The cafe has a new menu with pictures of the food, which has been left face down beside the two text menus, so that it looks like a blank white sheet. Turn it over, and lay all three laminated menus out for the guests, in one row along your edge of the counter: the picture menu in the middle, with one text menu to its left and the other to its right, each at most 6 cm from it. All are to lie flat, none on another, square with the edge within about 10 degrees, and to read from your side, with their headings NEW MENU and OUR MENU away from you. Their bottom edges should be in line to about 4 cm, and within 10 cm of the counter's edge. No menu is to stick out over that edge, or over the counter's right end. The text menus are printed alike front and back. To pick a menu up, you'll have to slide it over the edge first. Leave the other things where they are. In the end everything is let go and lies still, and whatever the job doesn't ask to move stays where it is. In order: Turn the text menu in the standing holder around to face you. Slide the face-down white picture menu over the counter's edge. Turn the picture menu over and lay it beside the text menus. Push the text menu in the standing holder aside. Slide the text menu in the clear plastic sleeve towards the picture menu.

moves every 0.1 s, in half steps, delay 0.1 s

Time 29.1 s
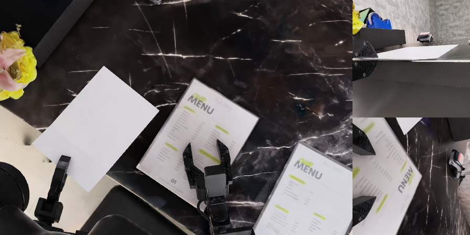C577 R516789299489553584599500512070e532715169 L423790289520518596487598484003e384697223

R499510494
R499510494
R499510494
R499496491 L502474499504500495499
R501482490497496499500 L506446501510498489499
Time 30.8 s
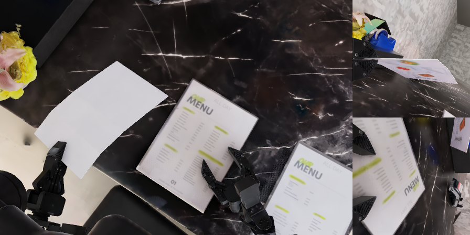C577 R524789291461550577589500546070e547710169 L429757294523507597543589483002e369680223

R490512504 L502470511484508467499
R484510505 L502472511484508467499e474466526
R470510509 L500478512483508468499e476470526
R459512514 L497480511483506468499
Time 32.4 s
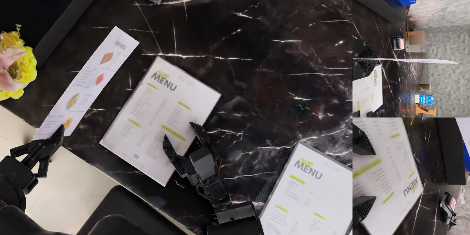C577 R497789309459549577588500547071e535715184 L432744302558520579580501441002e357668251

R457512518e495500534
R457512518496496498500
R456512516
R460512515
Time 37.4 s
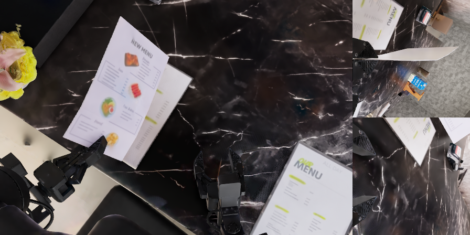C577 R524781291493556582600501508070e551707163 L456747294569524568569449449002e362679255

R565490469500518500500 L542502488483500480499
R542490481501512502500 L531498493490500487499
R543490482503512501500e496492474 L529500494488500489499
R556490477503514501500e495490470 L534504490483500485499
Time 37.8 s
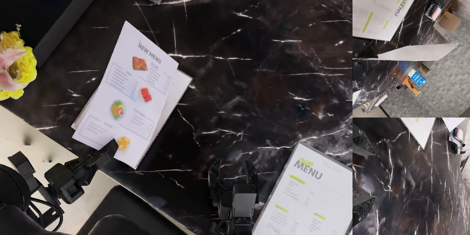C577 R535780285502557582600501497070e552704157 L463748292572524565562436455002e364682255

R567492468500518500500 L542502488484502482499
R545490481500512500500 L528500492490500487499
R543488482501512502500 L529500494490500487499
R556490477501516502500 L536502489485500483499
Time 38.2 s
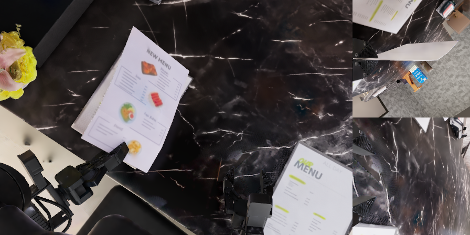C577 R546781279509559580599502487070e553702152 L469749290575523562555426461002e366685255

R570492468500518500500 L542500488481500481499
R542490481502512499500 L529500494488500489499
R543490482502512499500 L529498494490500487499
R553490476501514502500 L534502490485500483499
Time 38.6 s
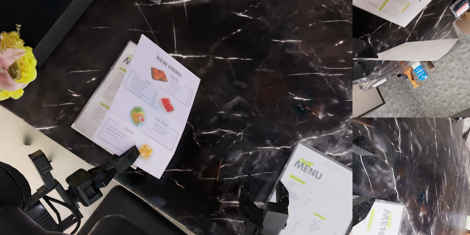C577 R555781274517560578598501478070e554699148 L475750288577522560548419467002e368688255

R571490470500518500500 L542502488481502481499
R548490482502512499500 L529500494490500487499
R543490482503512501500 L530498495490500487499e508512483
R555492475501516502500 L534502490485500483499
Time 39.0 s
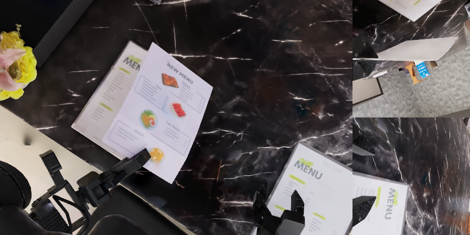C577 R566781268524561576595501469070e555697145 L482750286580520557539411475002e370690254

R570494468499518498500 L537502491482500483499
R547492480502512499500e494494487 L526500493488500489499
R547496480502512499500e490498487 L532498494489500486499
R555502475501516502500 L539504490484500482499
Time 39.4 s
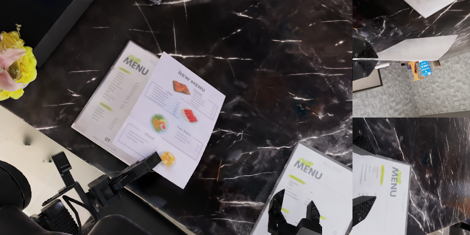C577 R576781262531562572592500460070e555695143 L488751284582517555530406485002e372693252

R562502471500516500500 L542504488482500483499
R542520483502510499500 L548512486478500480499
R523540495502506499500 L557518481474500476499
R507536503 L551536480474500481499
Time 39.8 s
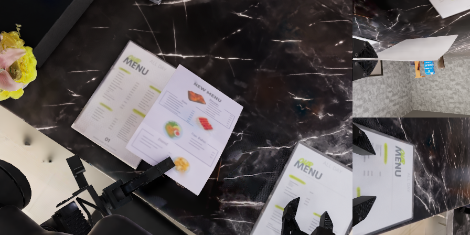C577 R586786257537562569588499453070e554695142 L497753281584514552517401499002e376697250

R503516508 L539552480478500488499
R502504511 L530556484483500492499
R500506507 L517560485487498499499e530522472
R498510504 L506568487489498505499e527518471
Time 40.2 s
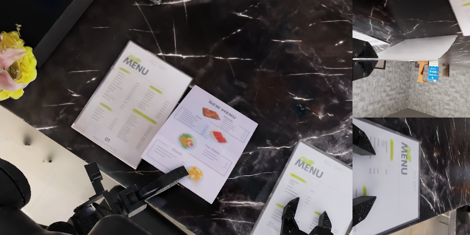C577 R587790257538562569588499452070e552698144 L504763277586515549509401514002e383703247

R496514500 L499572487490498506499
R493514497 L498546489493498504499
R493514493 L499534494495498503499
R492514491 L496538493493500504499
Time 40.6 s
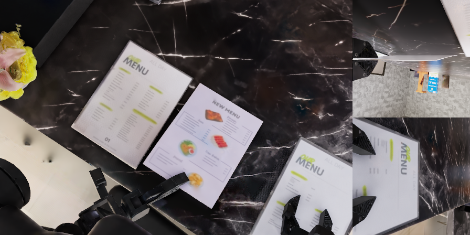C577 R587790259538560570588500452071e551699145 L504774274585520549512403519002e387705244

R492512491 L495540492493500504499
R492512491 L497532495
R492514491 L499524494497498502499
R492514491 L498520497
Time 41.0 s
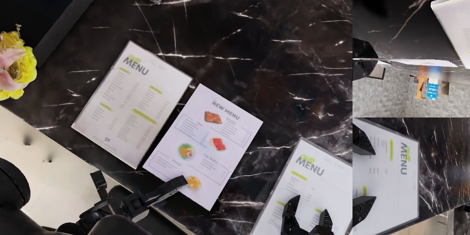C577 R587790259538560570588500452071e551699145 L503781273585524548514404523002e389706243

R492512491 L500516496497500502499
R492512491 L498516497
R492514491 L498514497497500502499
R492514491 L498514497
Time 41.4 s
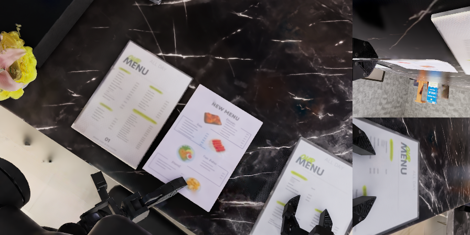C577 R587790259538560570588500452071e551699145 L503784272584526547516404524002e390707243

R492512491 L500512496
R492512491 L498512497496498500499
R492514491 L499508498
R492514491
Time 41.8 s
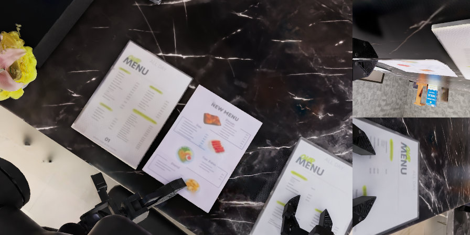C577 R587790259538560570588500452071e551699145 L503786272584527547516405526002e390707243

R492512491
R492512491
R492514491
R492514491
R492514491
R492512491
R492512491
R492514491
R490514492
R492512491
R492512491
R482514494 L499498498489500509524
R476512499 L499494498476500518524
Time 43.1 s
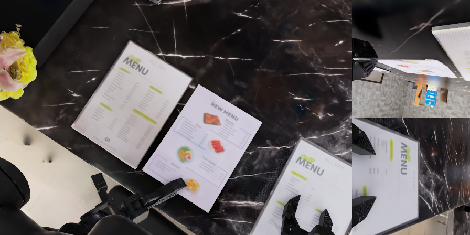C577 R587790259539560570588500452071e551699145 L503787271583530547518406528003e390707243

R460514504 L490482487472500515520
R444514509498500504500 L480482475475500513508
R436514511 L468490452486500508500
R435514510498500504500 L461492442
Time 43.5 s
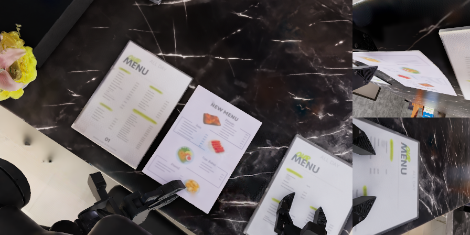C577 R583790261540560569587499451071e549701146 L501785268579546540527414544025e384703244

R453514504 L469500451
R451514505 L461486479498502501510
R447514505498502504500 L446470501500500500510
R440514507497502507500 L435464512501500502520e445448511
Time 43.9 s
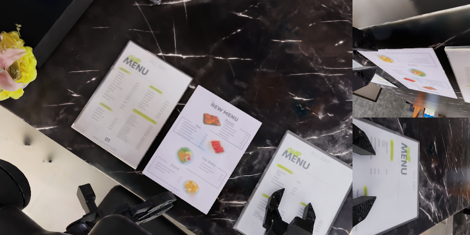C577 R576789263541560569586498450071e546703147 L494783262579547539528415545030e379699242

R445514506497500507500 L436462519501502502516e447446517
R453514504 L439460524500500500511
R459514502 L439462524500500500517
R465514501 L441460523500502500514
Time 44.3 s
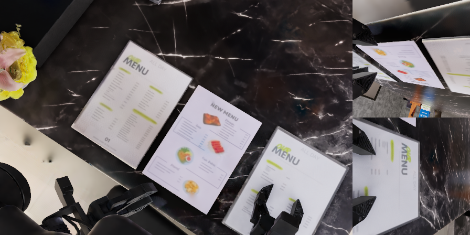C577 R569790266541560569586500449071e543705148 L482775266579547540528415545049e369689247

R468512499 L442462524501502502510
R470512497 L444460523501502502513
R473514498 L441460523500502500511
R479512497 L461474513500502500508
